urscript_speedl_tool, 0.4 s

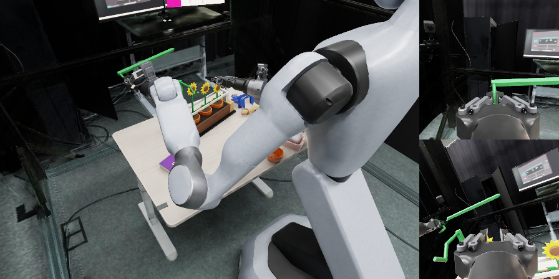R -7 543 977, -84 8 54, 52 37 77, 27. L -344 516 932, -67 21 71, 72 -4 70, 8. Camera 825, -1 67 74, 100 1 0

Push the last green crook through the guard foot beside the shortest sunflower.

speedl(in_tool([0.007, 0.021, 0.002, -0.10, 0.11, -0.33]), a=5) # right
rq_move(175) # right
speedl(in_tool([0.106, 0.052, -0.008, 0.04, 0.17, 0.00]), a=5) # left
rq_move(255) # left
